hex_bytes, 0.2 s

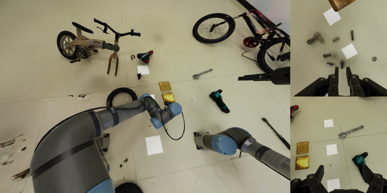R 600 386 272, 1 87 48, 100 -2 1, 88. L 184 769 106, 0 100 0, 93 0 -37, 21. Camera 807, 3 93 37, 100 -3 0

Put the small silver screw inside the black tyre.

80080080080080080000382A8118658037FD74AC42
